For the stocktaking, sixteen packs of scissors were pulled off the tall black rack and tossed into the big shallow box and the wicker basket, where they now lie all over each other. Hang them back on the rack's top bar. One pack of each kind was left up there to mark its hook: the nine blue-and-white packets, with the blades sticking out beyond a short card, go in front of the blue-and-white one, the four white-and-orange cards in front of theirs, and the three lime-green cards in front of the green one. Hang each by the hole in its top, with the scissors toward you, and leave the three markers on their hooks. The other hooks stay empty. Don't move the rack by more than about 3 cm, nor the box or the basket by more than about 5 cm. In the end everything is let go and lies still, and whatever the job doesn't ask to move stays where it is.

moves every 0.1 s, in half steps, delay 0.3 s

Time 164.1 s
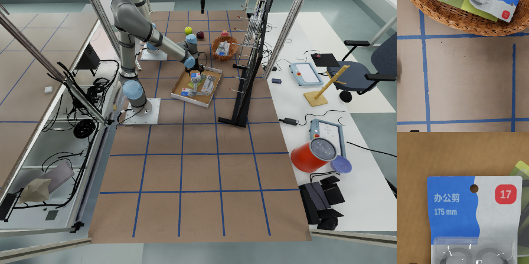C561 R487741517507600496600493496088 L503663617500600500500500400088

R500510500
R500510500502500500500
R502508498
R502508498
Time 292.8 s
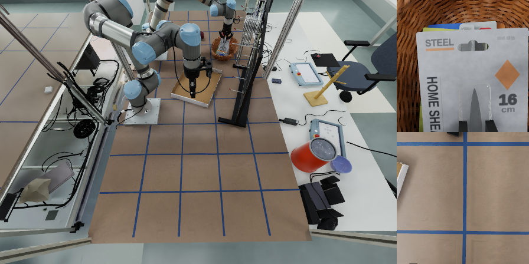C561 R487663399500600500500500400088 L557724615499600509596503474016

hold
hold
hold
hold
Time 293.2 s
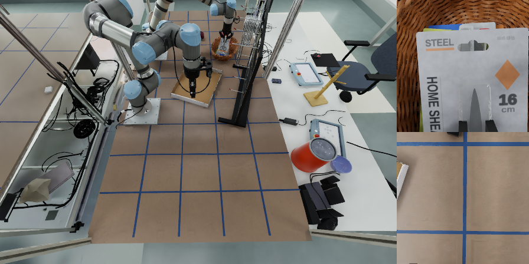C561 R487663399500600500500500400088 L557723615500600509596503474016

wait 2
L500486488498508492490
L500472476496518484490
L499452462494528474490
L497438452493538468490
L497430446493542462490
L497424442495546460490
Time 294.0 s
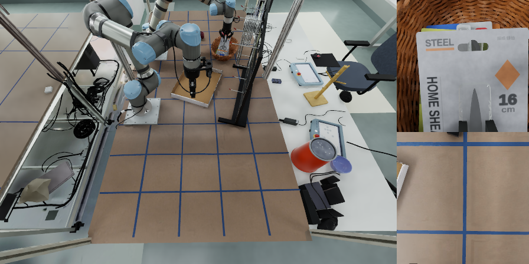C561 R487663399500600500500500400088 L557721614504600508595499470016

L497422440497546458490
L497420440499546456490
L497420440501546456490
L497418440501546454490
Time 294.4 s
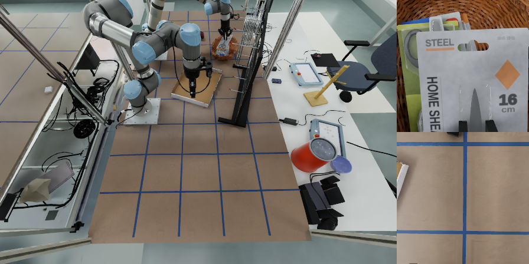C561 R487663399500600500500500400088 L557713607520598503587483454016

L497418440505544454490
L495418438505544454490
L495418438509542452490
L495418438511542452490
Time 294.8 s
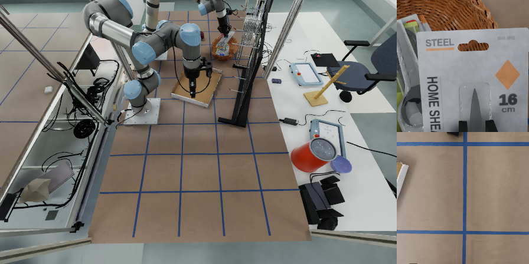C561 R487663399500600500500500400088 L557703600538592498572468439016

L495418438513540452490
L495418440515540452490
L495418440515538450490
L495418440517536450490
